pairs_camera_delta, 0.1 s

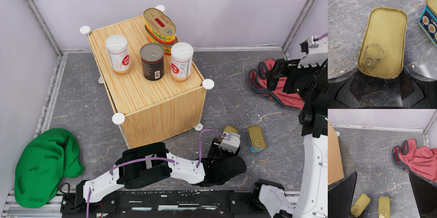R 351 -111 731, -9 -69 72, 99 -10 3, 84. L 238 150 994, 34 -58 74, 93 30 -19, 50. Camera 961, -3 -50 -86

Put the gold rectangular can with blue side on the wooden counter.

R: position x=+0 y=+0 z=+0 grip=+1 | L: position x=-2 y=-16 z=-35 rotation rx=-0.1 ry=+0.3 rz=+0.0 grip=-14
